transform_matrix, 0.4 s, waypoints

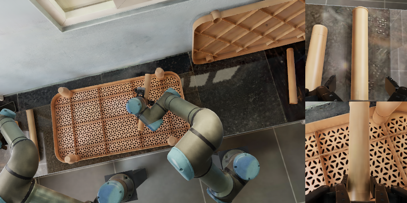R 455 95 93, 26 -10 -96, -34 -94 0, 41. L 365 956 68, -29 -2 -96, -7 100 0, 87. Camera 140 -49 1546, 20 7 -98, -21 -97 -11
right matrix: 0.905 -0.338 0.258 0.455 -0.324 -0.941 -0.096 0.095 0.275 0.004 -0.961 0.093; gripper: 0.041
left matrix: -0.956 -0.068 -0.285 0.365 -0.065 0.998 -0.020 0.956 0.286 0.000 -0.958 0.068; gripper: 0.087

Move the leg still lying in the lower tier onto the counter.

right matrix: 0.766 -0.502 0.401 0.441 -0.597 -0.787 0.155 0.117 0.238 -0.358 -0.903 0.227; gripper: 0.001
